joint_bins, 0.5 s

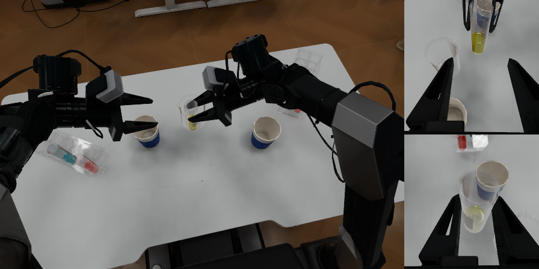R joints 25 120 -102 26 53 -41, 379 -22 211, 4 90 -43, 100 -4 0, 29. L joints -16 117 -106 40 -59 49, 375 74 245, 6 -90 -43, -100 -6 0, 53. Camera 91 16 702, 42 -9 -90, -20 -98 0

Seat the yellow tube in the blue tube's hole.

135 134 115 133 125 130 0 124 138 108 142 127 132 143
